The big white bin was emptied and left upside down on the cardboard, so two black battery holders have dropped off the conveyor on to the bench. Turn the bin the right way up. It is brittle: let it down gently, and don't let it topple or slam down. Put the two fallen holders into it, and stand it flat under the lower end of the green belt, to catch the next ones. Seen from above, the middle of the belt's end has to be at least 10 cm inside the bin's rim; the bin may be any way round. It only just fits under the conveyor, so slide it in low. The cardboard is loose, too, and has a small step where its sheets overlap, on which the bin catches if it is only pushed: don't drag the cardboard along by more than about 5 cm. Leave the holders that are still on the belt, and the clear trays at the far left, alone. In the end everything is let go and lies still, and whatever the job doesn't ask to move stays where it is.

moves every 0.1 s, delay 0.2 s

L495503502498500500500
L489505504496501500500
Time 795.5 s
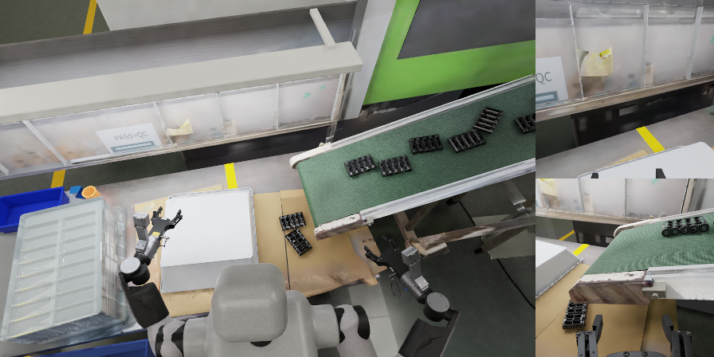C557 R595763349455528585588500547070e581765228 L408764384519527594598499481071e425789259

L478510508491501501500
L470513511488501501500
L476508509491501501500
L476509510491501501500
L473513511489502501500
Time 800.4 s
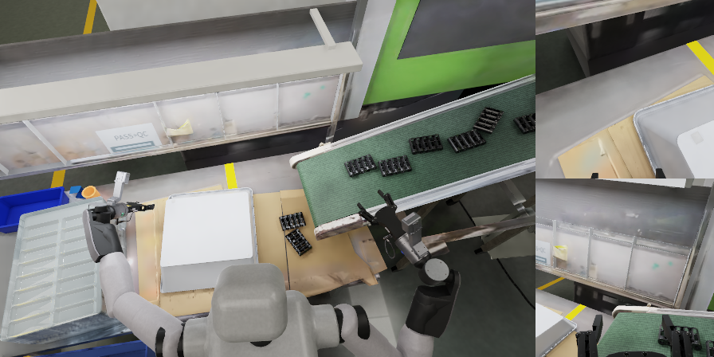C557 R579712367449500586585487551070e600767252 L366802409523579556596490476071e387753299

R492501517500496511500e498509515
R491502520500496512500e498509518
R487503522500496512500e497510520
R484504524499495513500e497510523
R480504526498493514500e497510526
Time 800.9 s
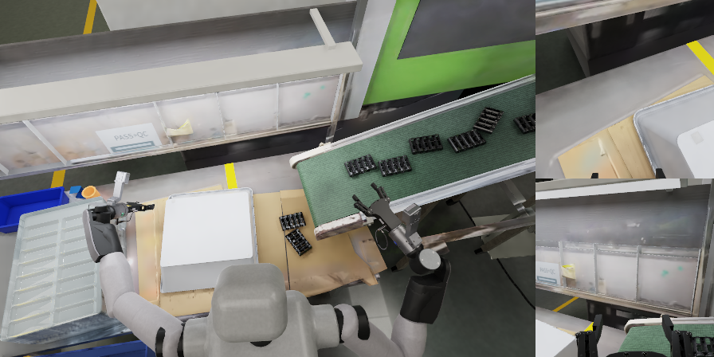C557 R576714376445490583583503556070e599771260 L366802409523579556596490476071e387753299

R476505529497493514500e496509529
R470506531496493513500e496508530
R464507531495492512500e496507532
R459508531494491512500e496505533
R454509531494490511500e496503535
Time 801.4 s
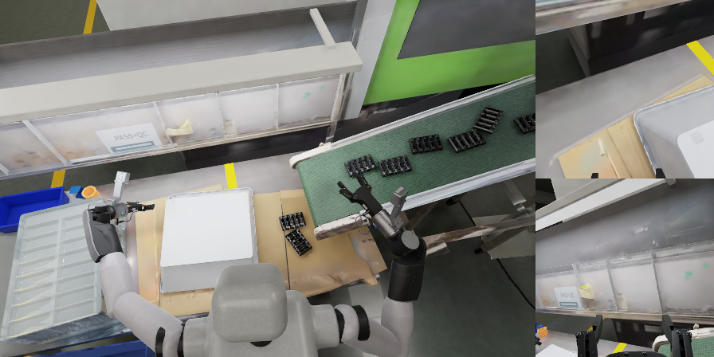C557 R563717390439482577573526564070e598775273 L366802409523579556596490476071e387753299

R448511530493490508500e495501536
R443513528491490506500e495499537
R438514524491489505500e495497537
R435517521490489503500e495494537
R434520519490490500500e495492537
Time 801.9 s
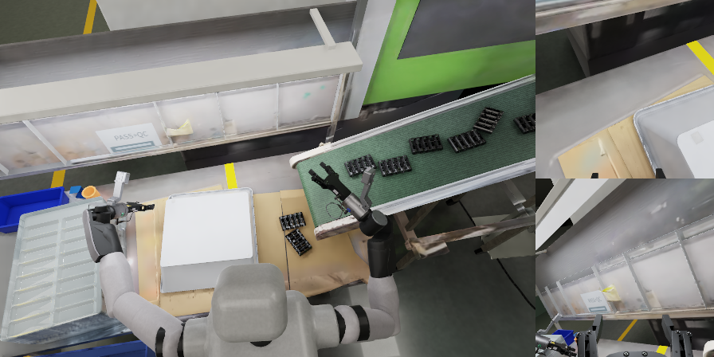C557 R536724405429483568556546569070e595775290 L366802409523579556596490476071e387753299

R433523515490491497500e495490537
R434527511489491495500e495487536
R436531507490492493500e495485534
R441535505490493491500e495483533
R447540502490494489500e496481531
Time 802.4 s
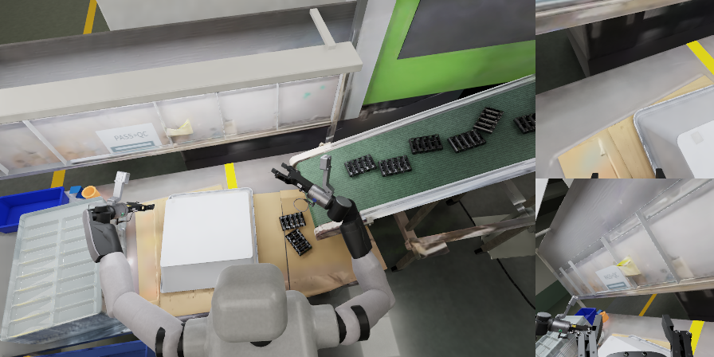C557 R507737412420497560548556567070e593771306 L366802409523579556596490476071e387753299

R455542501492495487500e496480530
R463545500493496485500e496479528
R472547501493498484500e496477526
R481547502494499483500e497477524
R490547504495500482500e497476522
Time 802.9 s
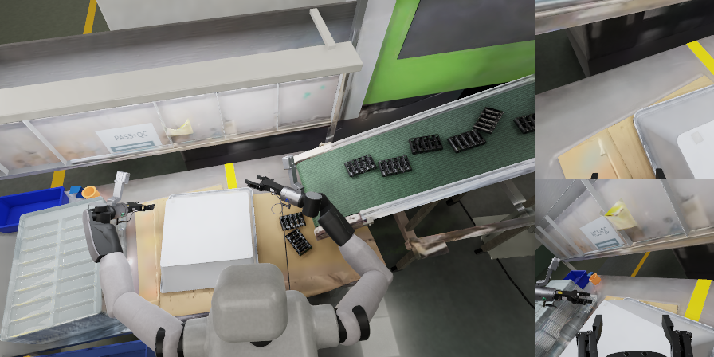C557 R482762412418527550556556561070e590761321 L366802409523579556596490476071e387753299

R499546505495501482500e498476519
R506543506496502483500e498477517
R513540508498503483500e499478514
R518537510499504484500e499479513
R522532511499504485500e499480511
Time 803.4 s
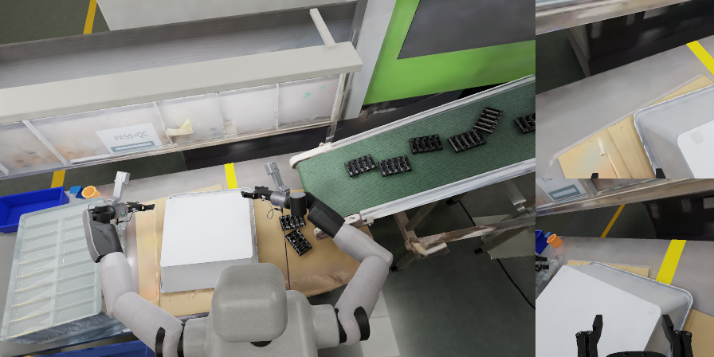C557 R482785414432555549572541555070e589750330 L366802409523579556596490476071e387753299

R525527511499504486500e499481509
R526523511500504487500e499483508
R525519511500504488500e500485506
R523515510500504490500e499488505
R518510508500503493500e500490504
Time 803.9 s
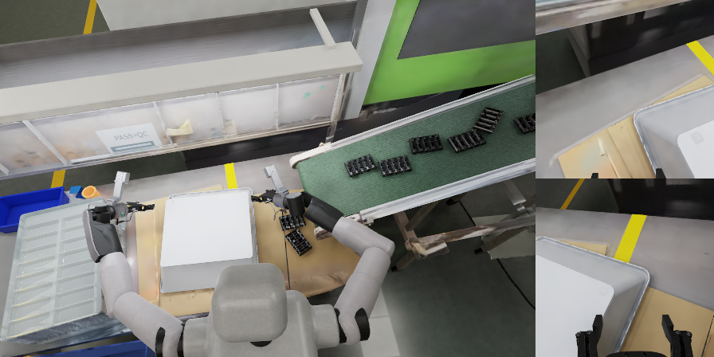C557 R492798419449568552583525550070e589743334 L366802409523579556596490476071e387753299

R512507505500502495500e500493503
R508503503500501497500e500496501
R503501501e500498501
hold
hold
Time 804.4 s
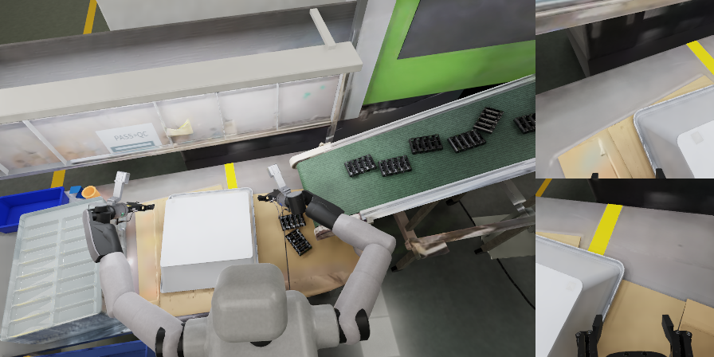C557 R499802421458573553587517546070e589739336 L366802409523579556596490476071e388753299

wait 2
R498506500 L502506501
R496511500 L504511501
R494515498 L507515501501501499500
R493516498 L507515501
R494512498 L505511500
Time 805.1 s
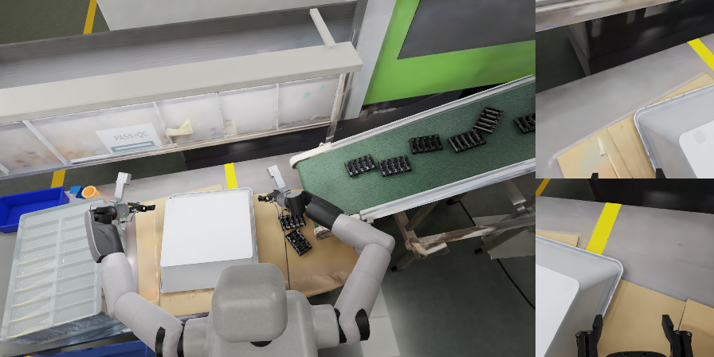C557 R498805422458573554587516546070e588740336 L367805410523579557596490475071e388754299

R494511498 L506510501501500498500
R493512499 L507512502
R492515498501499500500 L508515501502501498500
R492515498 L508514501
R493514498 L506514500
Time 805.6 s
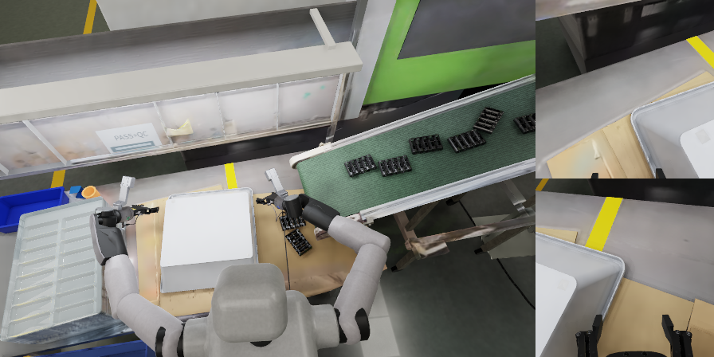C557 R496810422458573554587516546070e585742337 L369810410524578558596490474071e390756299

R494512498 L506512501501500498500
R494511498 L506510501
R495509498 L504508501501500499500
R494507498500499501500 L505507501502501499500
R493506499 L506507501502501498500
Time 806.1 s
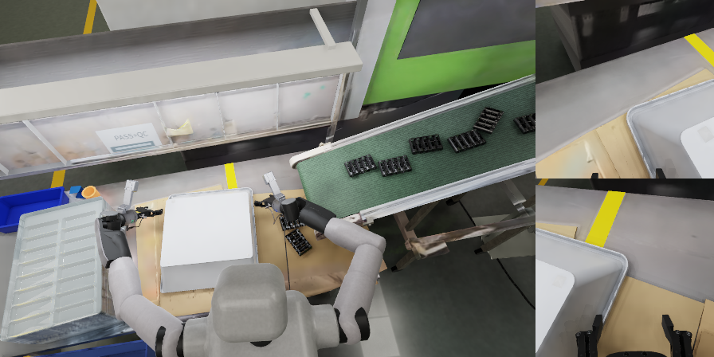C557 R494816422458573554587516547070e583744337 L371815410525576560596489473071e391759298

R494507498501499501500 L506507501
R494506498 L505506501501501498500
R495507498 L505505501
R494506499 L505505501502501498500
R494505498 L505504501
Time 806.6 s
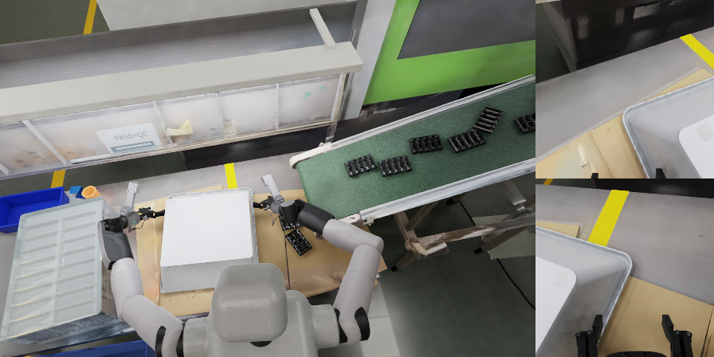C557 R492818422456571555586517548070e581746337 L373818411528574561595489471071e392760298

R495504498500499501500 L504505500
R496504498 L504504501501500498500
R497505499 L505503502
R495505498501499500500 L504504500
R495503499 L504503500
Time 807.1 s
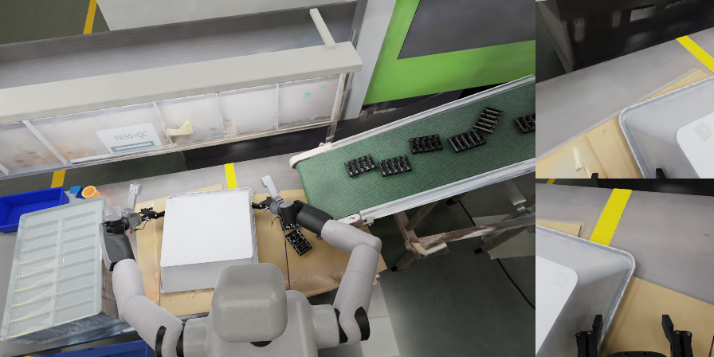C557 R491820422455571555586517548070e580747337 L374820411530572563595488470071e393761298

R495503498 L504501501501501499500
R495501498 L506500502
R494501498 L507500501
R494500498 L509500501
R493500498 L510500501
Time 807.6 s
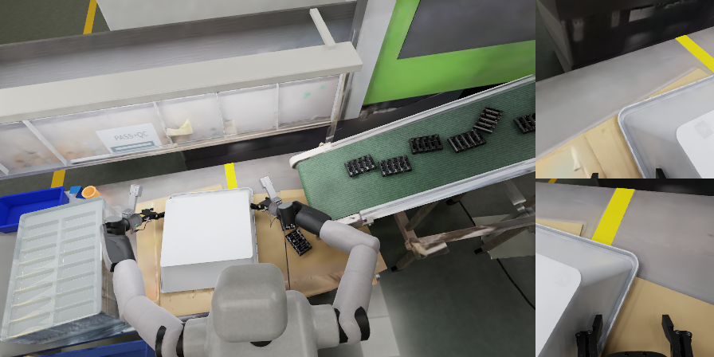C557 R489821422455570555586517549070e579748338 L375821411530572563594488469071e393762298

R493500497 L509500501
R492500497 L509500501
R492500497 L509501501
R492499496 L509501501
R492499496 L509501501
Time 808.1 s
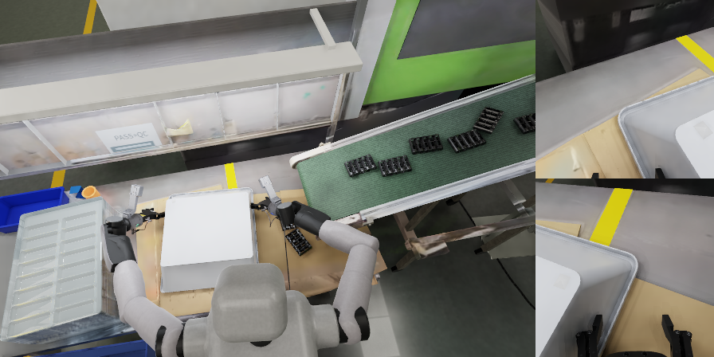C557 R489821422456570556586516548070e578748338 L375821411529572563595488470069e393762297

R492499496 L508501501
R493499496 L508501501
R493499496 L509501501
R493499496 L509501501
R493499496 L508500501
R493499496 L508500501
R493499496 L508501501
R493499496 L508501501
R493499496 L508500501
R490499497 L511501501
R487500498 L513501501500500498500
R484494499501498502500 L515496502502500498500
R482488499502497503500 L518490504503501498500
R482488498502497503500 L518491504503502497500
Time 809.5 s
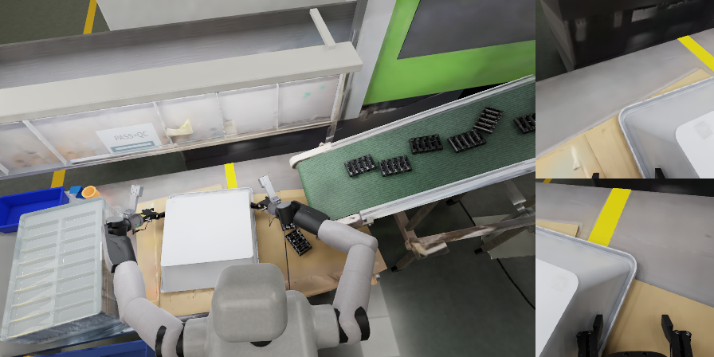C557 R489822423457571556587515548069e577748338 L375820411527572564595489472069e394763296

R482484498503496503500 L517486506504503496500
R482480497504496504500 L516482507505504496500
R482476496504496504500 L516478508506504497500
R483480495503496504500 L516481507505504497500
R482479497503496504500 L516481507505503496500
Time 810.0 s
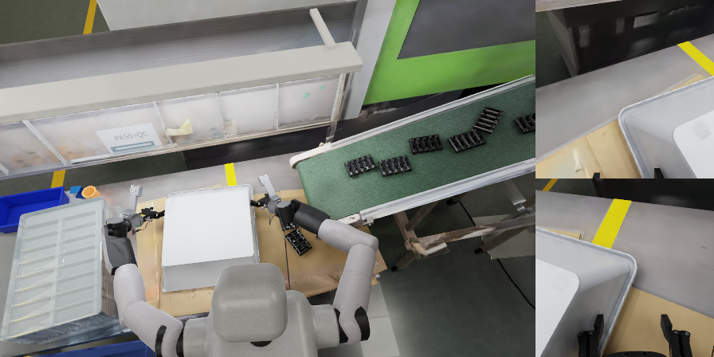C557 R489818425456568559586513549067e578747338 L375817411526570566596490472067e393764294

R482478497504496504500 L515480506506503496500
R481476498504496504500 L515479506506503497500
R482476498504496504500 L515480507506504498500
R482477498504496504500 L515481507505504497500
R482478497504495504500 L515480506505503497500
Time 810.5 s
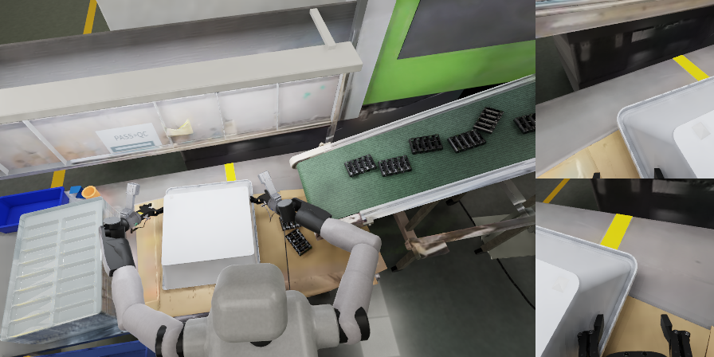C557 R489812427455564562585511551067e580745338 L376810413527565571595492471067e392765292

R482478497504495504500 L515479506506503497500
R482477498504495504500 L515478507506503497500
R482477498504495504500 L515479506506504497500
R482477497504496504500 L515479506506504497500
R483478497504496504500 L515479506506504497500
